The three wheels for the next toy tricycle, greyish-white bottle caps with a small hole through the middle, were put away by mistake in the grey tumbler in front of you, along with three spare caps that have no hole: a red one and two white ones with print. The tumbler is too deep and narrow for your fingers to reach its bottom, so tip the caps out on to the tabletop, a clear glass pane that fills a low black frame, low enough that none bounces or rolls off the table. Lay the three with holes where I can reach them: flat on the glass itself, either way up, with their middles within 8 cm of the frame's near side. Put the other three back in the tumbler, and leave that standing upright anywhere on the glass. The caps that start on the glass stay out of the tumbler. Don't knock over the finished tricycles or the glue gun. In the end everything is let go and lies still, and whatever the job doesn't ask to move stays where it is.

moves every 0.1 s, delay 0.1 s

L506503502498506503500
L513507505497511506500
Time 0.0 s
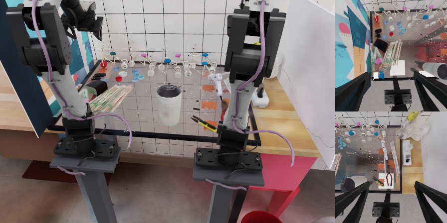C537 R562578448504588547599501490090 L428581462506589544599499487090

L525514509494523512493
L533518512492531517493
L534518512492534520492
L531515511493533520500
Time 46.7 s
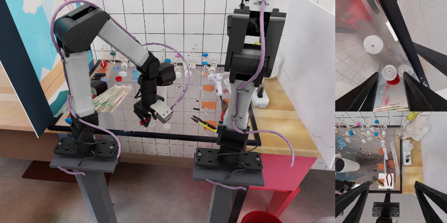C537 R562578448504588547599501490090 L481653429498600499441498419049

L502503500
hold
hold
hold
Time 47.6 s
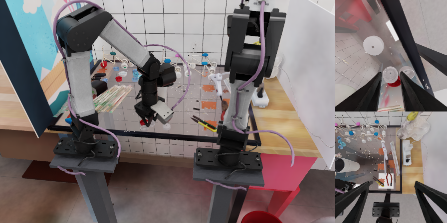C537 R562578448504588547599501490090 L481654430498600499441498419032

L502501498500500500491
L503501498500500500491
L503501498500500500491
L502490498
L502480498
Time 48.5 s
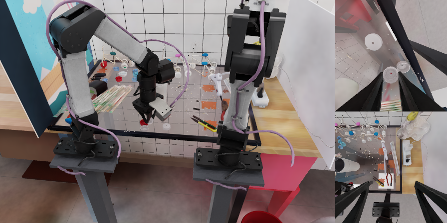C537 R562578448504588547599501490090 L479648430498600500441499419028

L437500501498501502490
L451508499498504502490
L475513499499506500490
L490515501500505499490
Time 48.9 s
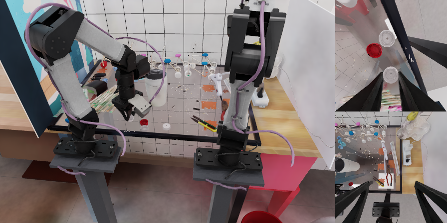C537 R562578448504588547599501490090 L460649431497600497445496417028

L499511503502504498490
L502509505502502498490
L502505504501501498515
L501502503501500498515
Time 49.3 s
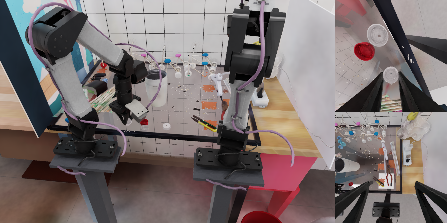C537 R562578448504588547599501490090 L459653431497600498441496419030

L500500502501500499511
hold
hold
hold
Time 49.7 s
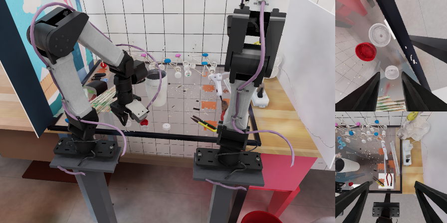C537 R562578448504588547599501490090 L459653431498600498441497419042

hold
hold
L500486500
L501473500
L511465501500504499508
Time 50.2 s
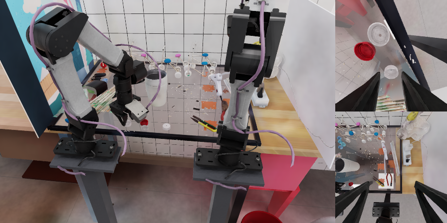C537 R562578448504588547599501490090 L459652431498600498441497419042

L522462503500509499508
L536475502499517500519
L546488500498523502515
L537507498497519503510
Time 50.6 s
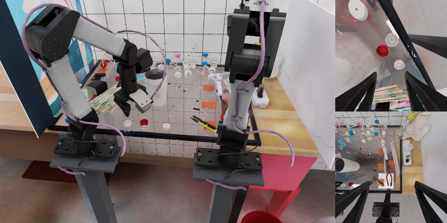C537 R562578448504588547599501490090 L466643433500600501433501426059

L524517499498512502500
L511522501499505500500
L508525503501503499500
L504527501
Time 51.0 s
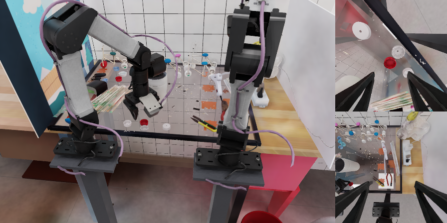C537 R562578448504588547599501490090 L473647433497600498424497435065

L504526501
L504519501
L504514502
L504508501
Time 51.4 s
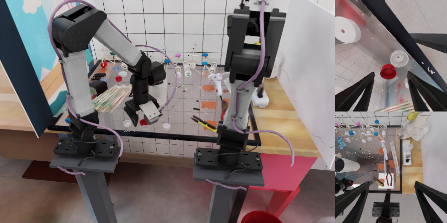C537 R562578448504588547599501490090 L473655432497600498423496436065

L504505501
L503503500
L502503499
L501503498
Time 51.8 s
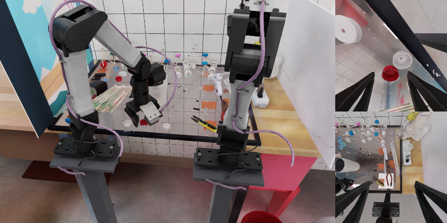C537 R562578448504588547599501490090 L473656433498600500423499436065

L501503498
L501502498
hold
hold
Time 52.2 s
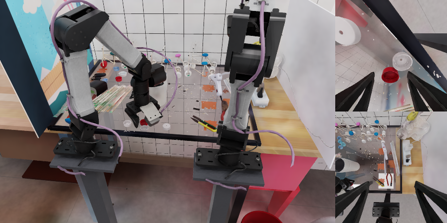C537 R562578448504588547599501490090 L474656433498600499423498436065

hold
hold
L500501501500499500460
L500502501500499500460
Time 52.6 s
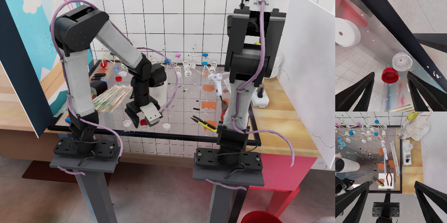C537 R562578448504588547599501490090 L474656433498600499423498437056

L500501501500500500474
L500501501500500500491
L500501501500500500491
L500501500500499500491
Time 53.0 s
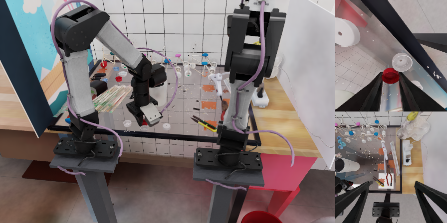C537 R562578448504588547599501490090 L474656432498600499423497437030

L500488501
L500475501
L501449504500498500490
L504425509501496499490
L504412515501493499490
L500411515499490501490
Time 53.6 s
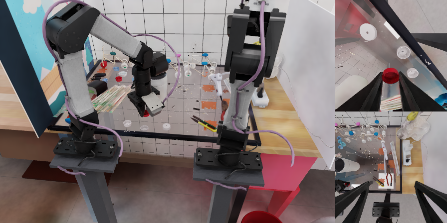C537 R562578448504588547599501490090 L477642436500600501423501436030

L495423518496487504490
L494431522494486505490
L499456536493485506490
L504475547493484506490
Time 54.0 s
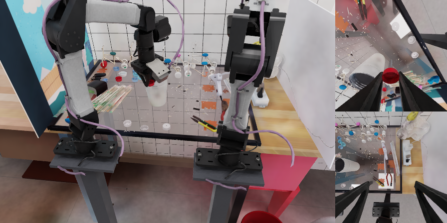C537 R562578448504588547599501490090 L482617447503600504430505428030

L506492547494486505490
L506498542495488503490
L502497528497491502490
L501494519498493501490
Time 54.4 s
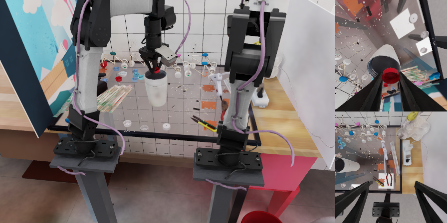C537 R562578448504588547599501490090 L486615464499600500440499420030

L499494510499495501490
L498494506499496501490
L496495502499497501490
L495495501499497500490
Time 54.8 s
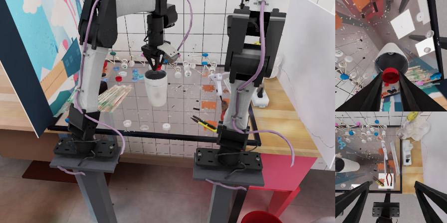C537 R562578448504588547599501490090 L487615468498600499443498418030

L495495501
L496495501
L496495501
L498496501
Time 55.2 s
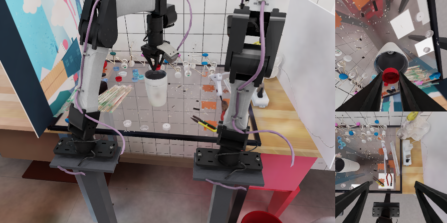C537 R562578448504588547599501490090 L486615469498600498444497417030

L499497500
hold
hold
hold
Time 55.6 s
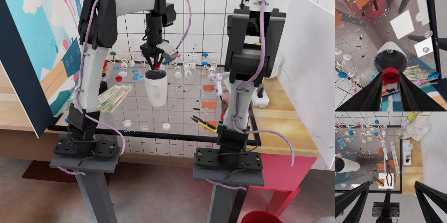C537 R562578448504588547599501490090 L486614469498600498445497417030

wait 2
L499510500
L499520500
L499532500
L501535503
L503528506503500498490
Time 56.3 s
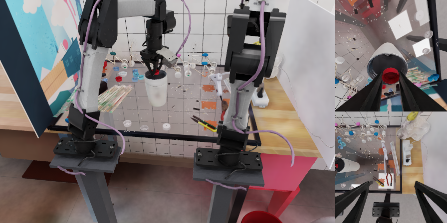C537 R562578448504588547599501490090 L485621467496600495445493417030

L505521508504500497490
L505515507504500498490
L503512505503500498490
L502508503
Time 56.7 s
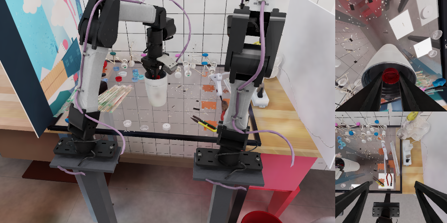C537 R562578448504588547599501490090 L485627468497600497445496416030

L501506502
L500505501501501500514
L500504500501501500509
L499505500500500500506
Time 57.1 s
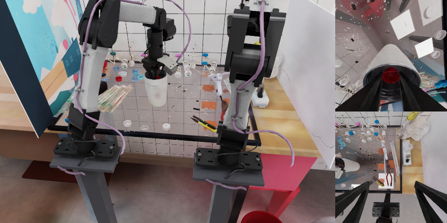C537 R562578448504588547599501490090 L486628469498600498445497416036

L499503499
hold
hold
hold
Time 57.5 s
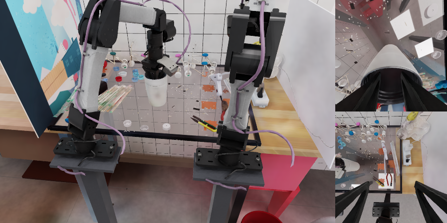C537 R562578448504588547599501490090 L486629469498600498445497416039

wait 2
L499486500
L499473499
L498454496
L497441493501499500500
L491449472500494501507
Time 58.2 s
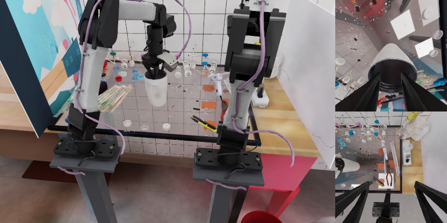C537 R562578448504588547599501490090 L486623470499600499445498416039

L486462451498489501507
L482476441498485502510
L486486441498485502506
L491493458499486501505
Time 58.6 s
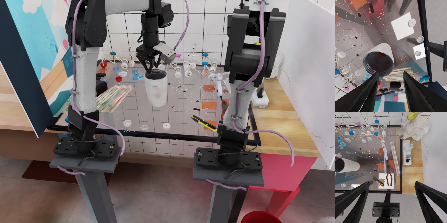C537 R562578448504588547599501490090 L483612458499600499453499412049

L494496471499488501500
L497497484500491501500
L498497488500494500500
L499497492500496500500
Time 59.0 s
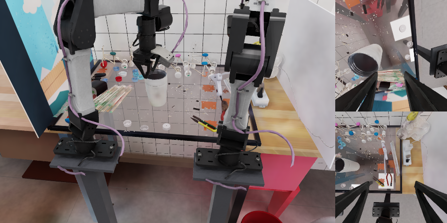C537 R562578448504588547599501490090 L481611449498600497463497407052

L500496495
L501496496
L501496496
L501496496
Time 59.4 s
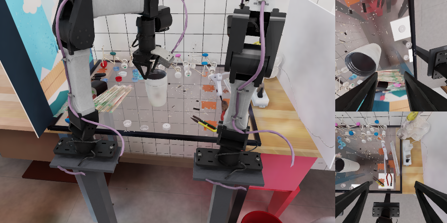C537 R562578448504588547599501490090 L480611448498600497465497406052

L501496496
L501496497
L500497498
L499498499
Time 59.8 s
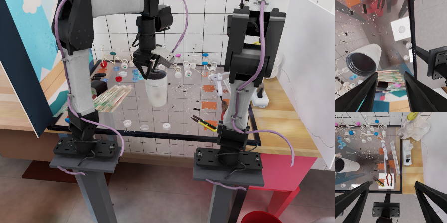C537 R562578448504588547599501490090 L481610447498600498465497406052

hold
hold
hold
hold
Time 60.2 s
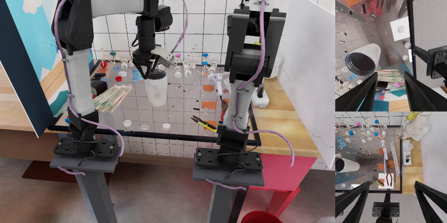C537 R562578448504588547599501490090 L480610447498600497465497406052

hold
hold
hold
hold
